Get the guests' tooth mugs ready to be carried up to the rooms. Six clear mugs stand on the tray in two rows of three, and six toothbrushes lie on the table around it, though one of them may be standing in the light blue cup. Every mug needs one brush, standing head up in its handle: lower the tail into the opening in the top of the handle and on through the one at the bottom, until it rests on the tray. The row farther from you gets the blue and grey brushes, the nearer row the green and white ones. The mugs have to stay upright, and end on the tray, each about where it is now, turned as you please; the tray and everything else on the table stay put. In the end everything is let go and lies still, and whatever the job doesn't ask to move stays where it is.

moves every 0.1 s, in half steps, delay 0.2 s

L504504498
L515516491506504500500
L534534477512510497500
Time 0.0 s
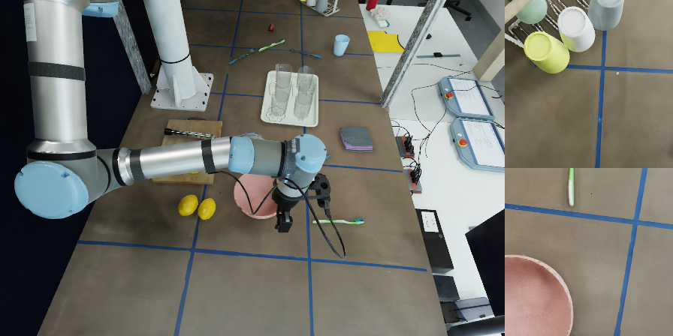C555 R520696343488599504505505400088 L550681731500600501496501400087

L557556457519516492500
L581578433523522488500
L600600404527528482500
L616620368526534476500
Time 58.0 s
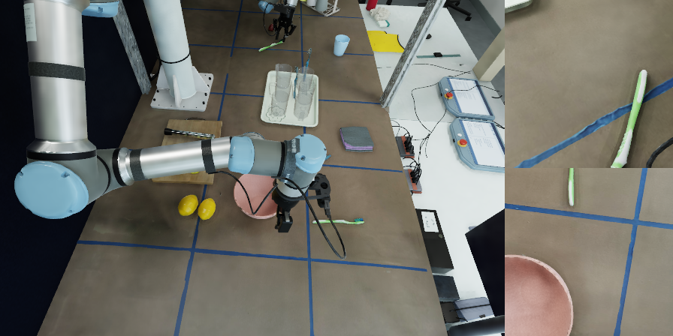C555 R520696343488599504505505400088 L542742639477591465417501555042

L498502506
hold
hold
hold
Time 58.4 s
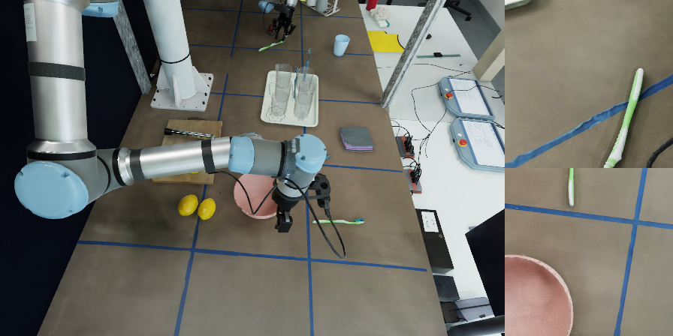C555 R520696343488599504505505400088 L542742640477591464416500554042

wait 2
L500502498
hold
L500506498
L498506498
L498508496
L498508496
L498510498
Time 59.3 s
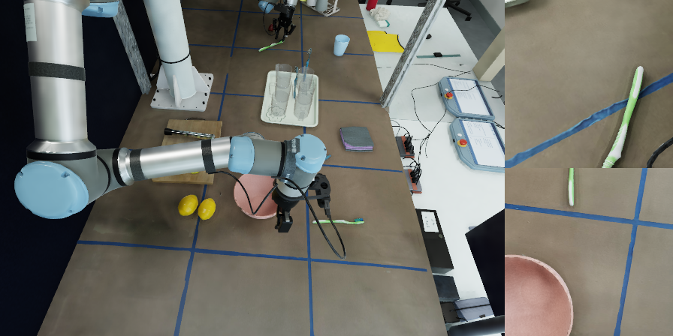C555 R520696343488599504505505400088 L542743640477591465416500554042

L498510498
L498510498
L498510498
L498508498
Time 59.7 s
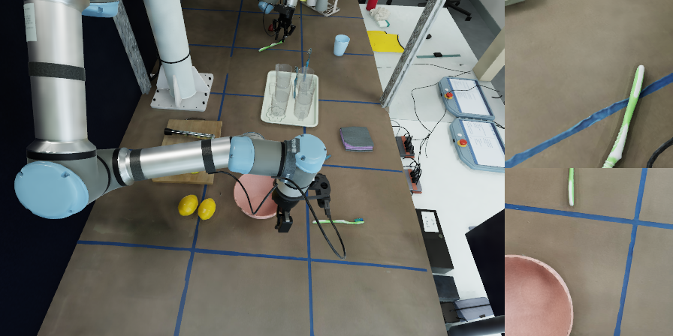C555 R520696343488599504505505400088 L542744640477591465416500554042

L498506498
L498506498500500500486
L498508498500500500486
L498508498500500500486
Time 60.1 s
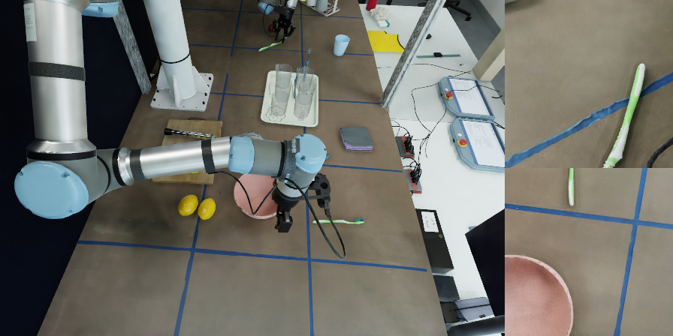C555 R520696343488599504505505400088 L542744640477591465416500554042

L500508498
L500508500
L500508500
L500508500
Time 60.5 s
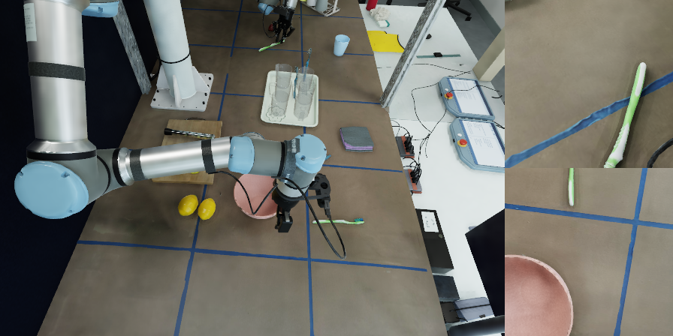C555 R520696343488599504505505400088 L541745640477591465416500554028

L500508500
L500508500
L500506500500500500472
L500504500500500500472
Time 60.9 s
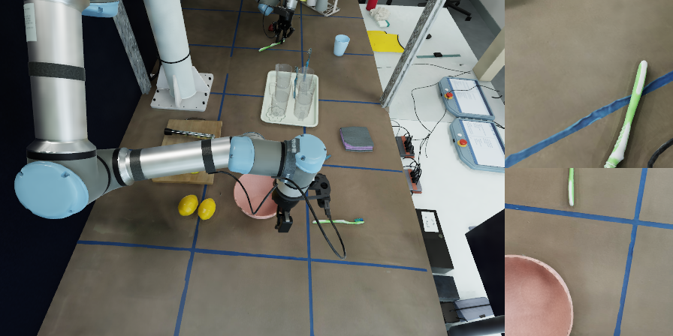C555 R520696343488599504505505400088 L542747640477591465416500554028

L500502500500500500472
hold
L500500500500500500485
L500500500500500500495
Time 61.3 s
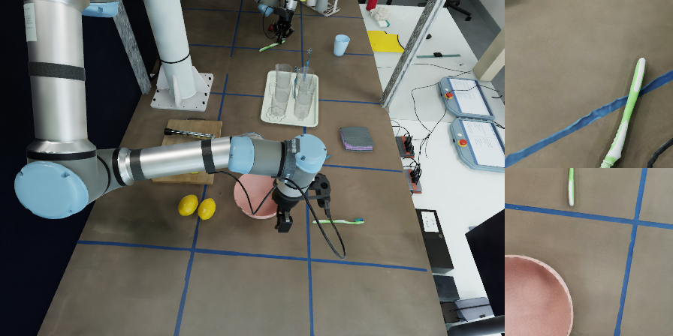C555 R520696343488599504505505400088 L542747640477591465416500554005

L500500500500500500495
L500500500500500500495
L500478500
L500456500
L500428494500502498495
L499408492500504494495
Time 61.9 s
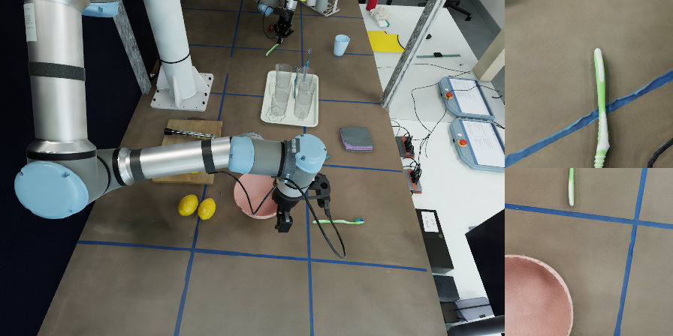C555 R520696343488599504505505400088 L541746640477591465416500555005

L498396478501508488495
L495390466502514480495
L496386450504522472495
L495384436505528463495
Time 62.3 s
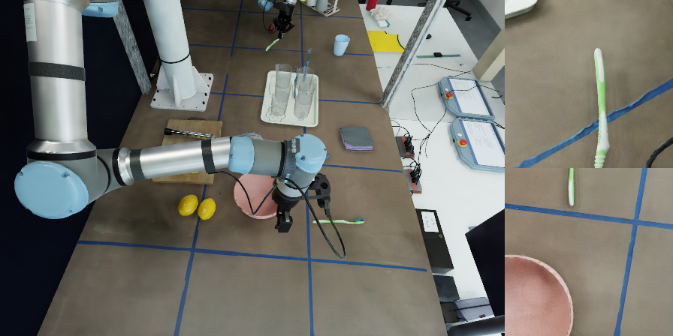C555 R520696343488599504505505400088 L541736638479591465417502556005

L492384424505532457495
L491384418506536453495
L489384413506538451495
L489384411506538449495
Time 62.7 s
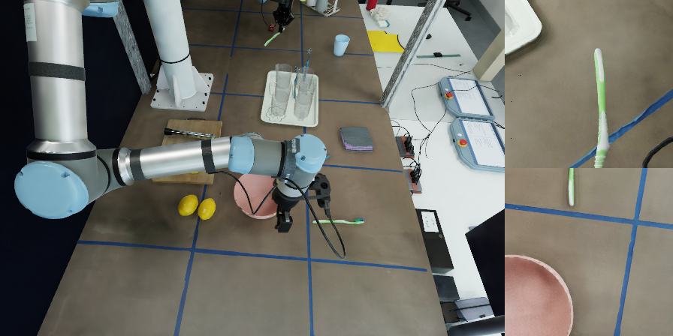C555 R520696343488599504505505400088 L541722630489594469426513566005

L489382409506538449495
L491382408506538449495
L491382408506538449495
L491382408506538449495
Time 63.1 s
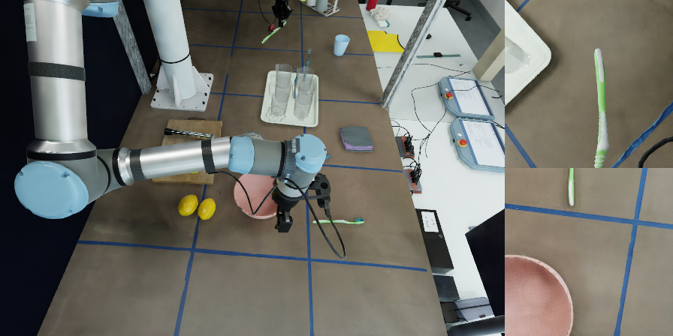C555 R520696343488599504505505400088 L540708619505596472441526577005

L491382408506538449495
L489382409506538449495
L492410430505530461495
L494436452502520474495
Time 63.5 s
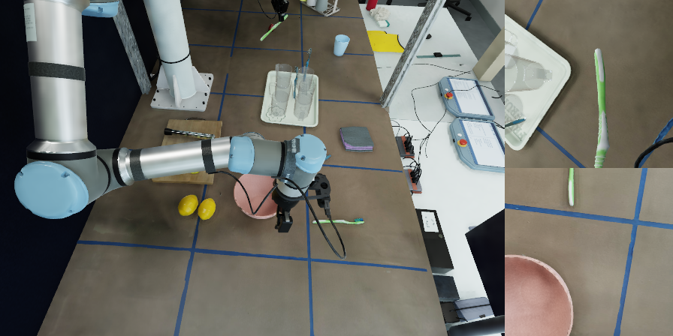C555 R520696343488599504505505400088 L539695608520594472461534586005

L496464472501512486495
L497480486500506494495
L498490494
L500494498
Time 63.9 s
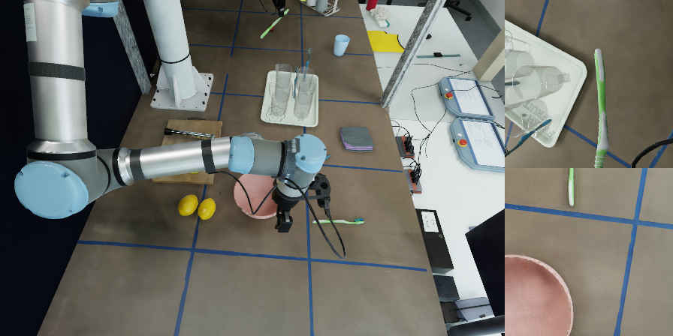C555 R520696343488599504505505400088 L538687602528592471472537589005

hold
hold
hold
hold
